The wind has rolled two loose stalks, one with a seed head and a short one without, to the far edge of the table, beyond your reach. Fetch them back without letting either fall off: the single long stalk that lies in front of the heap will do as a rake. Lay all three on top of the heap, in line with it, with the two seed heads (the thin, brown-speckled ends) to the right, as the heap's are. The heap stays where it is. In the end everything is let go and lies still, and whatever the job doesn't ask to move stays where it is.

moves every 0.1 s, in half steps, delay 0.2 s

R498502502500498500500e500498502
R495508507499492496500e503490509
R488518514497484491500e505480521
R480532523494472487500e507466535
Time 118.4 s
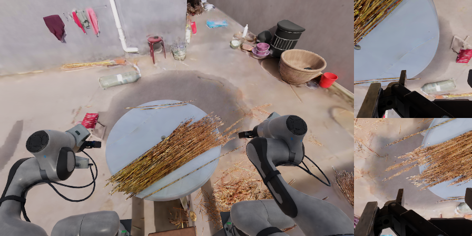C550 R593687375496588547400499493088e591642225 L386685362495588547400496496088e412642214

R471544534491462482500e508450552
R463558545489452478500e510436570
R454570552487444476500e509426588
R445582554486436474500e507420602
R439594556484430473500e503420616
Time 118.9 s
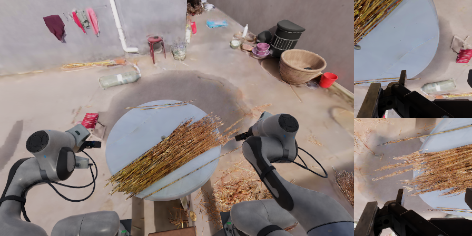C550 R589694378495591542405509470088e592636232 L386685362495588547400496496088e412642214

R433602553482424473500e499420627
R428610550482420473500e493424639
R422618545482416475500e488432646
R419622538481412477500e481438653
R418626532479410479500e476448658
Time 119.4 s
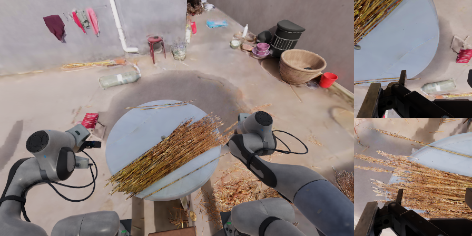C550 R578714385496595530433520429088e593625251 L386685362495588547400496496088e412642214

R419630524479410481500e470458659
R420630518480412483500e464468658
R422630508480414485500e461480654
R425628501482418487500e458490645
R430622494483422491500e455498635
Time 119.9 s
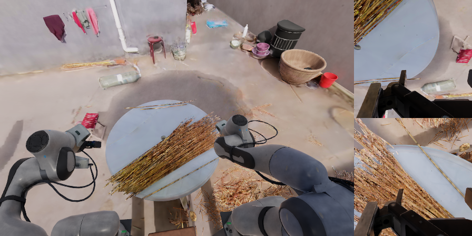C550 R565738386498599515486515402088e589617275 L386685362495588547400496496088e412642214

R435614488483428493500e455506623
R444602485484434496500e457510609
R451590487486444496500e461514595
R457574488490452499500e466514580
R465558491492464501500e472514563
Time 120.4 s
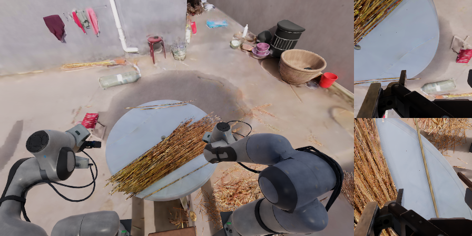C550 R555759381500600504531503405088e582617294 L386685362495588547400496496088e412642214

R474538496494474501500e481510544
R481520503497486504500e488506526
R485506508499492504500
R487500508
R487500506
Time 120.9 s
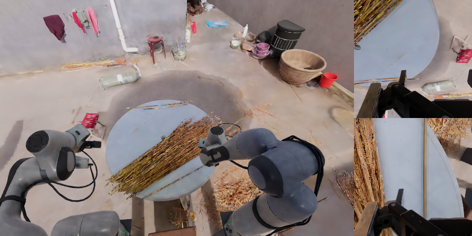C550 R552767379502600500546499411088e579618303 L386685362495588547400496496088e412642214

R489500506
R489500504
R493502503
R496502501
R498504502
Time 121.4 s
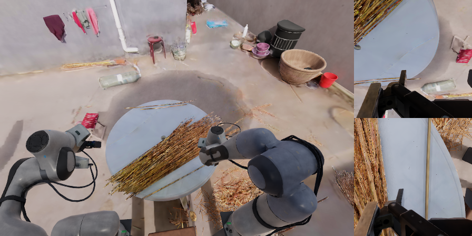C550 R551767380500600500547500412088e579619303 L386685362495588547400496496088e412642214

hold
hold
hold
hold
hold
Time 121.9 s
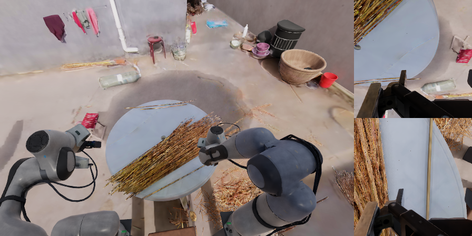C550 R550767380500600500547500412088e578619304 L386685362495588547400496496088e412642214

hold
R502514498500500500460
R502530498500500500460
R502548498500500500460
R503556496498500500460
R503556494498500500469
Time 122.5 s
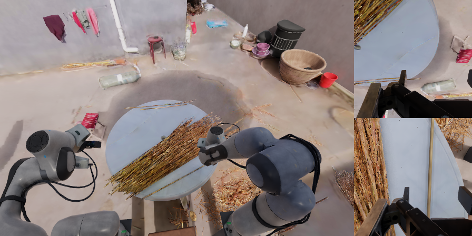C550 R550769380500600501547501412065e578619305 L386685362495588547400496496088e412642214

R503546496498500500479
R502536498500500500489
R502526502
R502522502
R502514502
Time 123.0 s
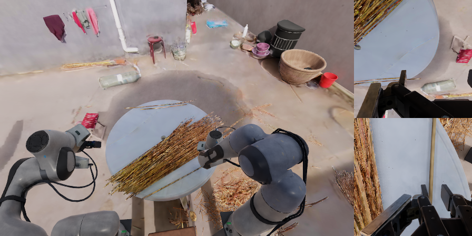C550 R550778380500600500547500412027e575622314 L386685362495588547400496496088e412642214

R502512502
R502512500
R502512500
R502512500
R502510500
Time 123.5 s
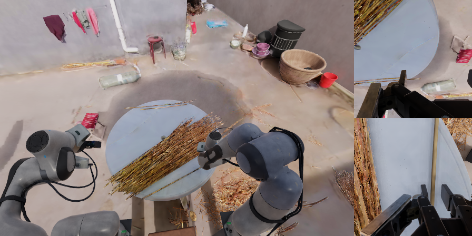C550 R550780380500600500547500412027e574623316 L386685362495588547400496496088e412642214

R502510500
R502506500
R502504500
hold
hold
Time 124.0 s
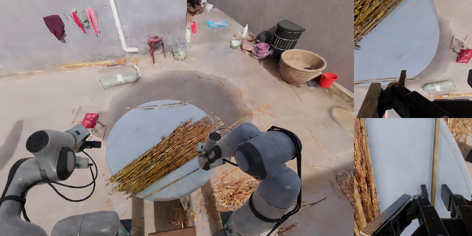C550 R550782380500600500547500412027e573624318 L386685362495588547400496496088e412642214

hold
R502502500500500498493
R502504500500500498493
R502502500500500498477
R502502500500500498483
R502502502500500498485
R502500502
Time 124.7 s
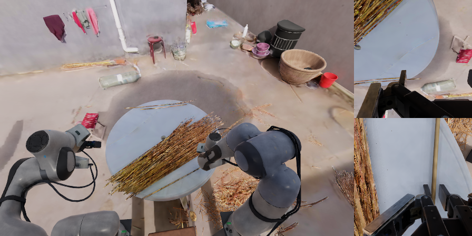C550 R550783380500600500547500412006e573624318 L386685362495588547400496496088e412642214

hold
hold
hold
hold
hold
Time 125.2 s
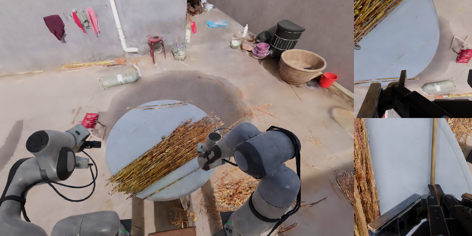C550 R550782380500600500547500412006e573624318 L386685362495588547400496496088e412642214

hold
R502502498500502500493
R502502498500502500494
R502500498500502500493
hold
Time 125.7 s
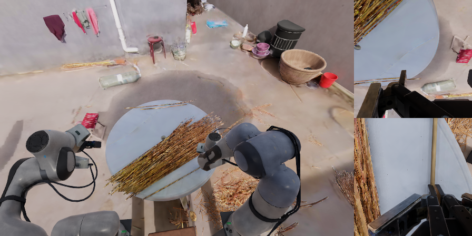C550 R550783380500600500547500412006e573624318 L386685362495588547400496496088e412642214

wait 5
R502478498
R502458498
R502412498
R500368498
R497332510504500501494
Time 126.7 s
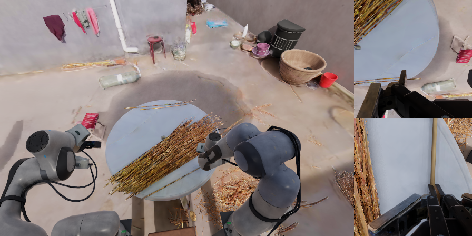C550 R550782380501600500546500411006e574623315 L386685362495588547400496496088e412642214

R497356506
R499354510508500501494
R497370534516504500494
R494374564522508501494
R492392582526510500494
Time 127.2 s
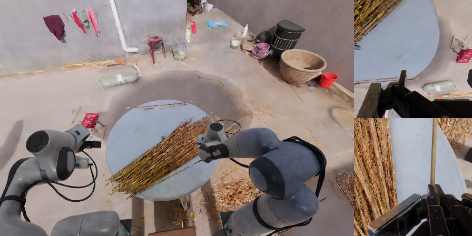C550 R549758384500600503545503411006e580618300 L386685362495588547400496496088e412642214

R491412586524510500494
R489428583524510500494
R489450561518506501494
R487454563518506501494
R483454570520506501493
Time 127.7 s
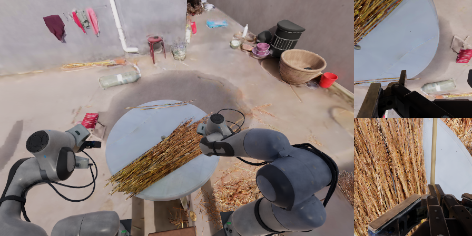C550 R549744399501598518540516410006e582617295 L386685362495588547400496496088e412642214

R479450584524508500493
R482462568518506501493
R479464572518506501493
R480462580520506501493
R478454592524506500493
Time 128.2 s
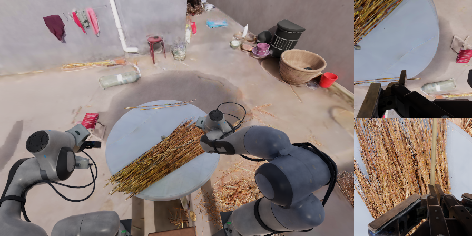C550 R547736411502595531535529411006e581617296 L386685362495588547400496496088e412642214

R479462574518504501493
R478462576518504499493
R478460582520506499493
R476452591525506498493
R478462576518504499494
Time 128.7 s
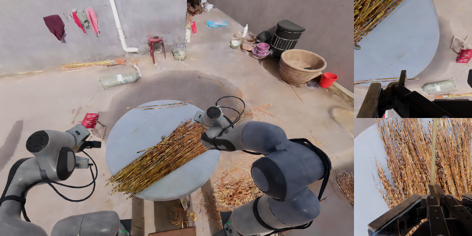C550 R546730424505590543531540414006e580618301 L386685362495588547400496496088e412642214

R478462580518504499493
R477458586521504497494
R476452595525504498493
R478460578518504499494
R478460582519502497493
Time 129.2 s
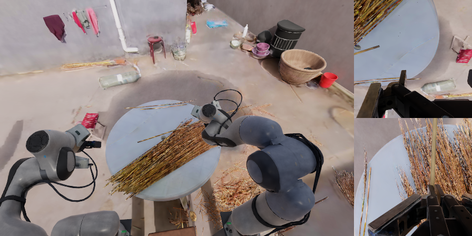C550 R544723438509583555529550419006e579620307 L386685362495588547400496496088e412642214

R479458588521502495493
R481450598523504493493
R482460580519504495493
R481458584519504493493
R479456586520504491493
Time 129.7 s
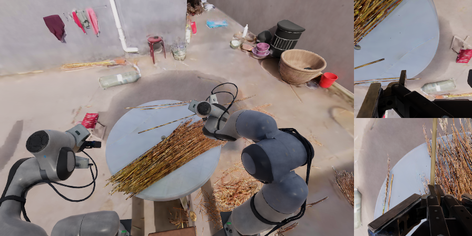C550 R542717451512575565529559425006e577622314 L386685362495588547400496496088e412642214

R477448596524504487493
R480454580520504491493
R479454584520504489494
R479454588520504487493
R479446598524504485493
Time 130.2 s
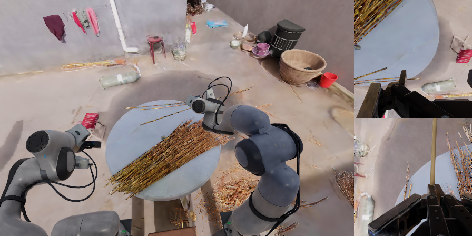C550 R541712463517567572531565431006e575625321 L386685362495588547400496496088e412642214

R478454582520502489494
R477454586520502489494
R478452590522502485494
R479446598525502484494
R480454582520502487493
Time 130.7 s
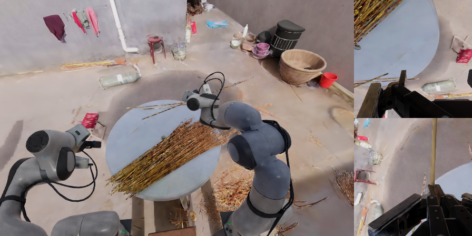C550 R539706478523556579537571439006e571631329 L386685362495588547400496496088e412642214

R477452584520502487494
R476448589522502485494
R477442598527504482494
R478450582522502487494
R475452585522502487494
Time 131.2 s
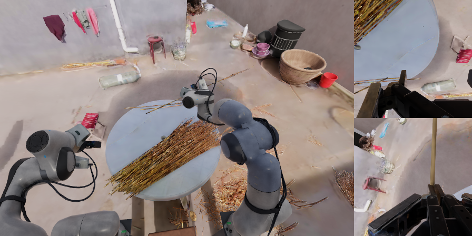C550 R537700491528544585544573448006e566638337 L386685362495588547400496496088e412642214

R476448589524502485494
R479442598527504482494
R480448582522502485494
R476458579522502487494
R479466572520502487494
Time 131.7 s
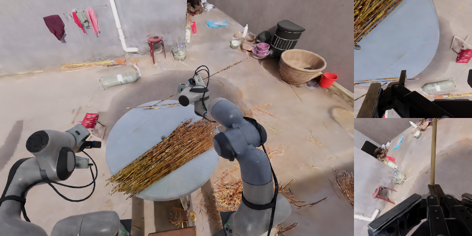C550 R535695505532531589550574456006e562648345 L386685362495588547400496496088e412642214

R482466568520502487494
R483468562518502489494
R484470554516502490494
R486476538511502492494
R490482525509502493494
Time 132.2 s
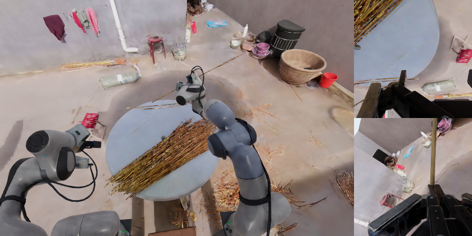C550 R533694515534521592554575463006e559660351 L386685362495588547400496496088e412642214

R494486513507500493494
R497488508505502495494
R497488504
R495488503
R495484503
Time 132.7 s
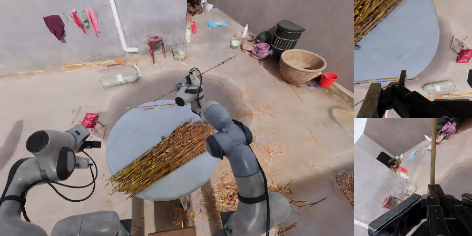C550 R533696518534518592557574464006e558665354 L386685362495588547400496496088e412642214

R497482504
R497478504
R497476504506502501494
R497474504506502501493
R497474504
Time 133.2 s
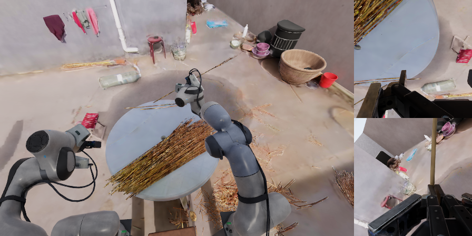C550 R532698518534518592557574464006e557666354 L386685362495588547400496496088e412642214

R497478504
R498486502
R500494502
hold
R502504500
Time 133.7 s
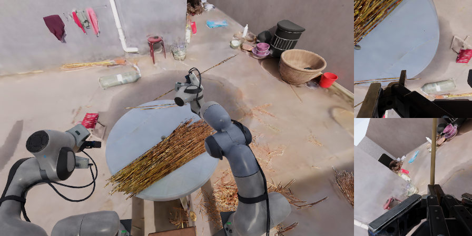C550 R532694518535516592557575465006e557666354 L386685362495588547400496496088e412642214

hold
hold
hold
hold
hold
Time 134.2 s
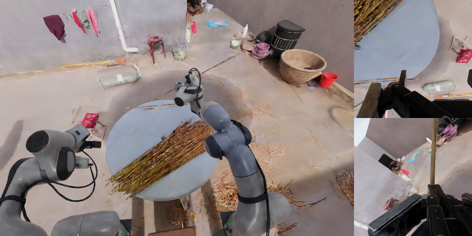C550 R532695518535516592556575465006e557666354 L386685362495588547400496496088e412642214

R503514494
R505530491
R508544485
R511556479
R510552475
R508544473
R508528463
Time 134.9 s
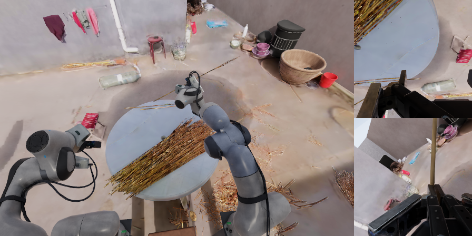C550 R533701517535515592556575466006e556666354 L386685362495588547400496496088e412642214

R509516453
R512506445494498499494
R515502440490496499494
R516500458486490498494
R515500478482484499494
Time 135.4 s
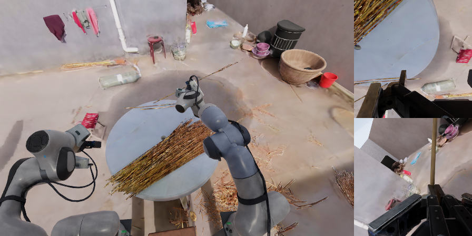C550 R533704514535513593556576468006e555664352 L386685362495588547400496496088e412642214

R515500494478478499494
R516502504478476497494
R515498508478476497494
R509494509479476495494
R500494510479476495494
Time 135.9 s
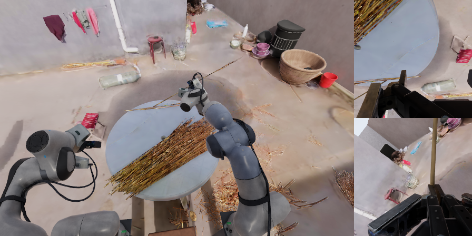C550 R535703514526520594559574468006e558659351 L386685362495588547400496496088e412642214

R496496512479476495494
R492498513479474495493
R492500515481474495493
R491502519481474495493
R491502521482472495493
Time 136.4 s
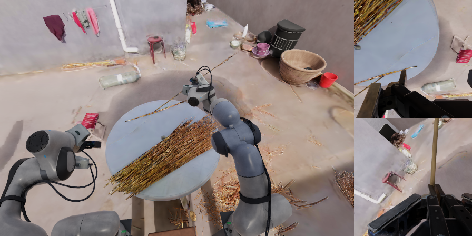C550 R537701517514529595566569470007e566660354 L386685362495588547400496496088e412642214

R489502523485472494493
R489500523487472494493
R489500519490478497493
R487500516491478495493
R485498516491478495493
